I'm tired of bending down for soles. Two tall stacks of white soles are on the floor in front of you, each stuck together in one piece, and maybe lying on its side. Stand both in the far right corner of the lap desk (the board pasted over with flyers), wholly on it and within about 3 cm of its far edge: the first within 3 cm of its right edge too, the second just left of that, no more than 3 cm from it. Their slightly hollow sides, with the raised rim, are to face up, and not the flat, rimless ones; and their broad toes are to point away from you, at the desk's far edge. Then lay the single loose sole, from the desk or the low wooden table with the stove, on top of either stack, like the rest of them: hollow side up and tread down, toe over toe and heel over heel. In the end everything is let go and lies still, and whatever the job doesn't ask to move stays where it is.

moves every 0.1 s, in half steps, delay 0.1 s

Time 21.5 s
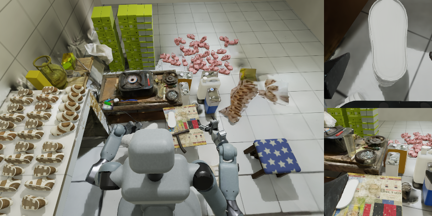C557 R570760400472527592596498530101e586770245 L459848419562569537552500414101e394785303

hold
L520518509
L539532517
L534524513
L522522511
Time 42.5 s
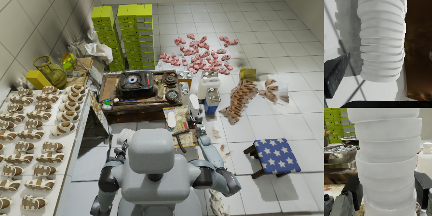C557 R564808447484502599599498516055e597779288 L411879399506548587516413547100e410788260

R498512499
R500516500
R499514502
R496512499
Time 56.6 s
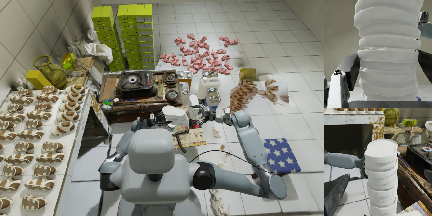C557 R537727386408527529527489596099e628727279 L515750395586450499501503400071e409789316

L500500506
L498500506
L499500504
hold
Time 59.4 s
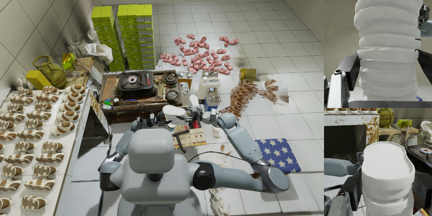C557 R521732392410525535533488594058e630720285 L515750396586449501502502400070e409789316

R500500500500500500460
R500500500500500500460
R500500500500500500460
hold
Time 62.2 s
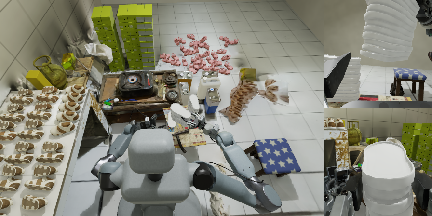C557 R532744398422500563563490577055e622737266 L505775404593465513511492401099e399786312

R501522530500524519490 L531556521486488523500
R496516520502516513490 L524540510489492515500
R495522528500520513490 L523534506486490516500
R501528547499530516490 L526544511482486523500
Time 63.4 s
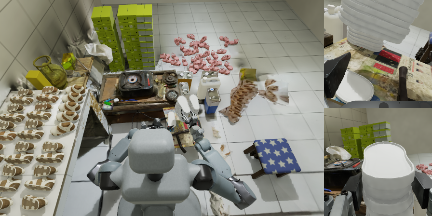C557 R539765423467492594594506533055e607766273 L515796411589512544545475414099e395785304

R513540536496516492490 L497512501491488514500e508508482
R517554544492520493490 L499506497491486514500e511510480
R509534528496512494490 L503496497496490507500
R505530529497508495490 L500502500495490509500
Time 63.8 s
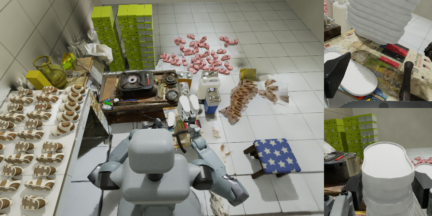C557 R542774430479497598598503521055e601773277 L515798411584522550555475420099e396786302

R508542539497512495490e461538523 L494512504491484514500
R508548539496512494490e458540524 L497508503491484514500
R499550540497506497490 L496508505491484514500
R496550545 L490514511490480518500e517506512
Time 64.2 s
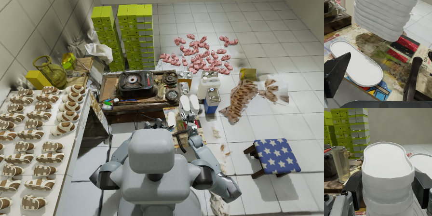C557 R544782438486500599599501514055e595779281 L513801413574534557566477429099e399788301

R494536532 L496508507492486512500e504500518
R497516514 L497508508493486515500
R495498503 L488520517491478520500
R494494500 L490520518489476520500e527504540
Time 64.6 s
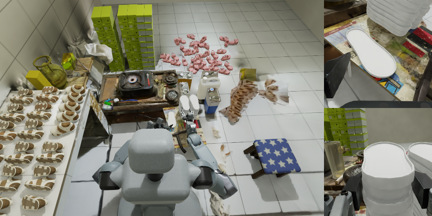C557 R544789443487501599599501513055e592782286 L510806416560547564578481441099e402789304

R494494498 L487524521489474522500e496482575
R494494498 L484522522491478522500
R494494498 L490522518492484518500
R494494498 L493520515493486515500e513488551
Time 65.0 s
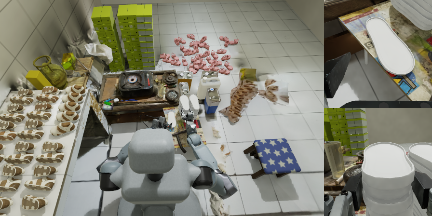C557 R544789443487501599599501513055e592782286 L506810420540560569590489457099e406788315

R496496499 L495510509497492509500e497484539
L497508508497494508500
L491512508497492508500
L496512507496492507500e507490530
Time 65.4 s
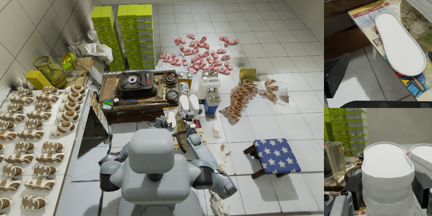C557 R543788443487501599599501513055e592782286 L505813422530565570594495465099e408786323

L494514506495492509500e501482540
L492508512497492509500
L495510509497492508500
L499506504e501490522
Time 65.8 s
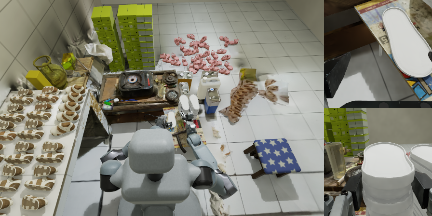C557 R543788443487500599599500513055e592782286 L504815424522568570595499470099e410785327

L497504501e490486518
L495500503
hold
hold
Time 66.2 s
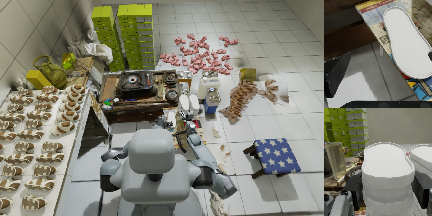C557 R543788443487500599599500513055e592782286 L504815424521568570596500471099e410784329

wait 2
R498506499501502498490
R499512497
R501514498
R502516501499502497490
R500518500
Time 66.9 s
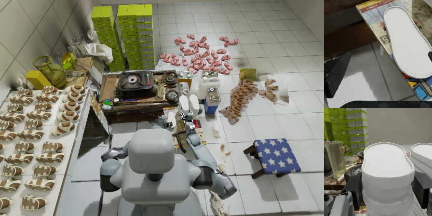C557 R543789442487500599599499513055e591783285 L504815424521568570596500471099e410783329

R500514500
R502514501
R502516501
R502514501
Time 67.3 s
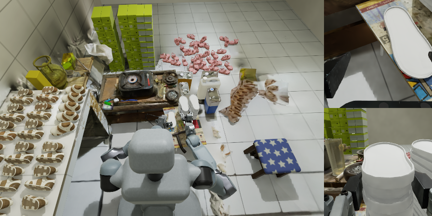C557 R543792442488500599599498512055e591783285 L504815424521568570596500471099e410783329

R502514501
R502516501
R500516500
R500520500
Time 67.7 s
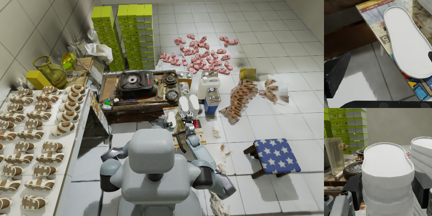C557 R543793442488499599599498512055e590783285 L504815424521568570596500471099e410783329

R500526500
R500526500
R500500500500500500490
hold
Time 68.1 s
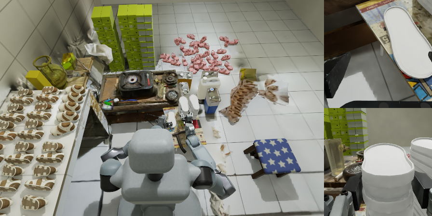C557 R543793443488498599599498512055e590784286 L504815424521568570596500471099e410783329

hold
hold
R502504501500500500516
R502504501500500500516
R502504501500500500513
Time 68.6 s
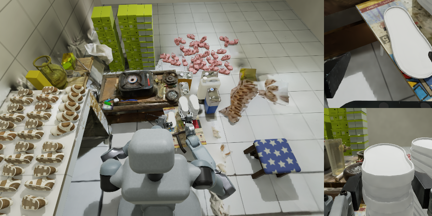C557 R543792442487497599599498513062e590784285 L504815424521568570596500471099e410783329

R500508500
R500508500
R500506500
hold
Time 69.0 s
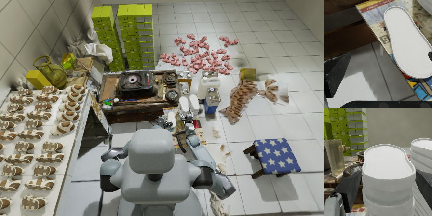C557 R543793443487497599599498513070e590783285 L504815424521568570596500471099e410783329

R503498472
R507492448
R506492449
R505488460
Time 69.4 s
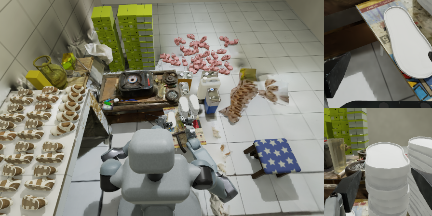C557 R543793436487498599599498513070e592782280 L504815424521568570596500471099e410783329

R506488464
R504492468
R503492473
R503494478
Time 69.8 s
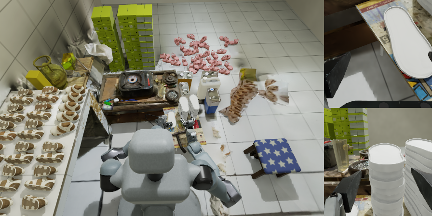C557 R544791429487498599599498513070e594779275 L504815424521568570596500471099e410783329

R504494482
R503494484
R503494484
R503494484
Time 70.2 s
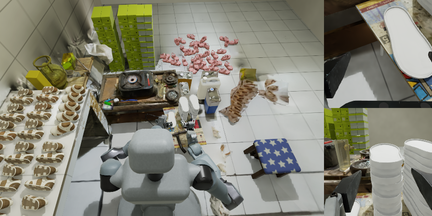C557 R544790426487498599599498513070e596777272 L504815424521568570596500471099e410783329

R504496487e497498484
R503496492e495500490
hold
hold
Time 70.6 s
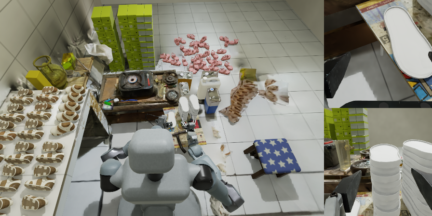C557 R545790424487498599599498513070e596776269 L504815424521568570596500471099e411784329

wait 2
R499470497504498493500 L508504501498494499500
R495440496511496485500 L516508501498490499500
R493422496514496484500 L530508499499488497500e527494526
R495450496509498491500 L518508497500492500500e505482535
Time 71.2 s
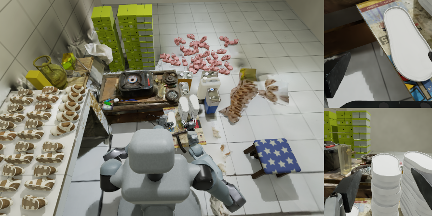C557 R544782423485494599599491514070e598774270 L505816424517569570597499477099e414784330

R495448496510496489507 L518504502502494501500
R495438496510494482507 L520506503500490500500
R493422496513492479505 L528510497500488500500e535494527
R493452496508494488500e511490499 L518506497500492500500e513484530
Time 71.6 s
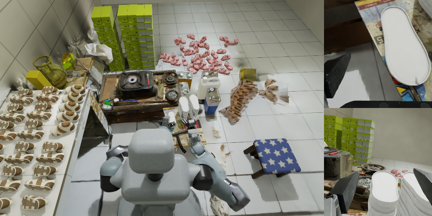C557 R543770423481488597596479516075e603770271 L509818424512569571599499484099e419783335

R494456500506492483505e522478505 L523506501500490500494
R494442500505488472505 L530508504500484500494
R494436506507482466506 L543514497498482499494
R494454513503478467500 L537518497498480499500
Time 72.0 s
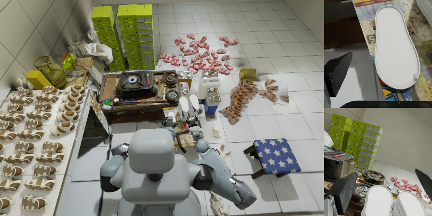C557 R542760423471488595590463522080e610763273 L514819425505569572600500494095e426782339

R501478522500478468505 L522512497500488500500e536496512
R505486529502476469500 L507508498e506492515
R511494537506476470500 L499500504
R515494545509476472500e517480550
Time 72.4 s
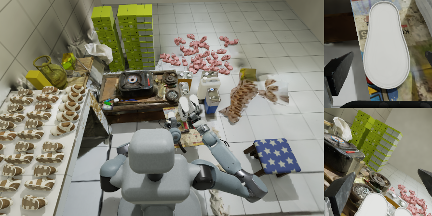C557 R540755426453495588574444537085e619751281 L518821424500569572600500501093e434782340

R516498546512480477500e505500548
R517498544513484481500
R515500537511486485500
R511500523507494492500 Le494490513
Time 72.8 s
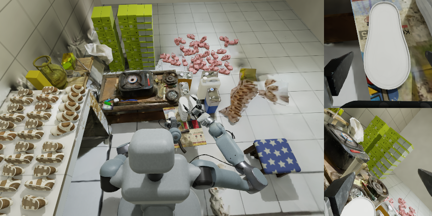C557 R542754435438497578556428541085e621750290 L517821425500569572600500501093e434782340

R509500518504496495500 Le493488515
R503500516504492493500 L497496503
R508498520506494494500
R507500517506494494500
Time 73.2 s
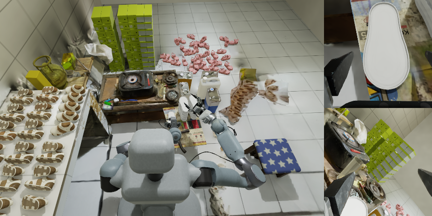C557 R543754438435497576552425541085e620751294 L518821425500569572600500501093e433781342

R505500516504494493500
R507498517504494493500
R504498514506494496500 Le493490515
R503500509 Le494490513
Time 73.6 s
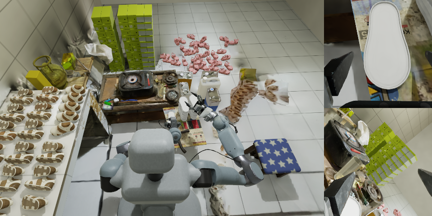C557 R543754440431497572546421541085e619752298 L517821424500569572600500501093e433781342

R503502503
hold
hold
hold
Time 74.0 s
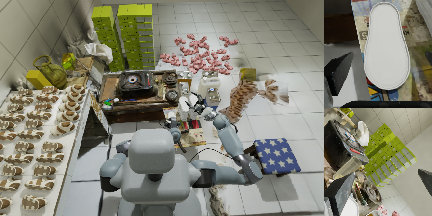C557 R544754441431497572545420540085e619753299 L517821425500569573600500501093e432780343

L501504504
L499508510
L499510510
L498510512
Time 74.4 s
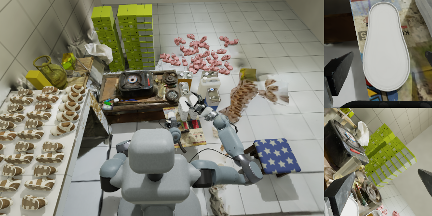C557 R544754441431497572545420540085e619753299 L518822425500569572600499501093e432779344

L497508514
L498506512
L500508513e497488514
L500508513e499486516
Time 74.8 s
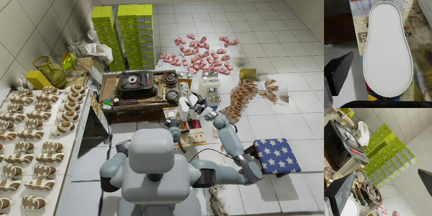C557 R544754441431497572545421540085e619753299 L517823427500569572600499501093e432779344

L497506514
L496510511
L498512512
L498510512
